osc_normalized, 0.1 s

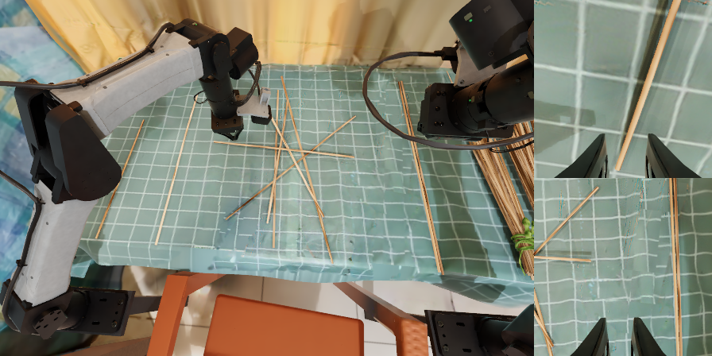R 312 -238 222, 45 -2 -89, -4 -100 1, 17. L 415 121 49, 4 -5 -100, -99 -16 -4, 26. Camera 52 1 542, 43 5 -90, 6 -100 -3

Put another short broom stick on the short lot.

[0.000, 0.000, 0.000, 0.000, 0.000, 0.000, 0.64, -0.012, -0.021, -0.026, 0.003, 0.001, -0.054, 0.46]
